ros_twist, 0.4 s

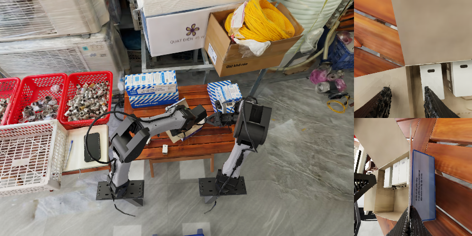R 311 -184 65, 21 85 -48, 33 -52 -79, 1. L 279 -29 65, 37 22 -90, 44 -90 -3, 33. Camera -166 -27 983, 48 -1 -88, -3 -100 -1

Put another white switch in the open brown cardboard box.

right_twist: {linear: {x: 0.001, y: -0.001, z: 0.000}, angular: {x: 0.00, y: 0.00, z: 0.00}}
right_gripper: {position: 0.000}
left_twist: {linear: {x: -0.041, y: 0.124, z: 0.025}, angular: {x: -0.01, y: 0.17, z: -0.67}}
left_gripper: {position: 0.032}
